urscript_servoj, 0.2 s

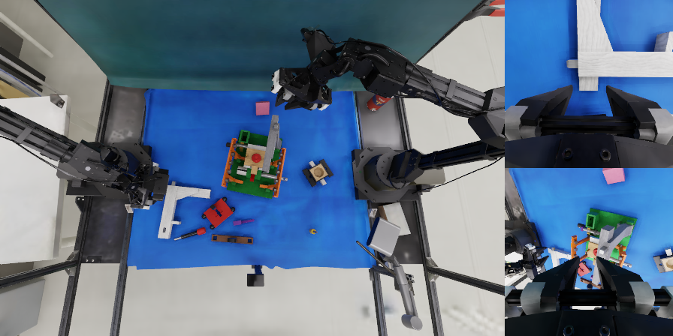R joints -24 -6 5 12 66 67, 135 -73 284, 1 43 -90, -6 -90 -43, 25. L joints -30 -31 75 7 32 -30, -68 324 41, -4 -26 -97, -100 9 2, 50. Camera -147 15 801, 21 -2 -98, 2 -100 2
servoj([-0.4211, -0.1100, 0.0953, 0.2094, 1.1548, 1.1740]) # right
rq_move(158) # right
servoj([-0.5230, -0.5439, 1.3128, 0.1192, 0.5515, -0.5321]) # left
rq_move(57) # left

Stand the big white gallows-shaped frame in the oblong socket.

rq_move(157) # right
servoj([-0.5075, -0.4833, 1.3304, 0.1338, 0.4681, -0.5486]) # left
rq_move(55) # left
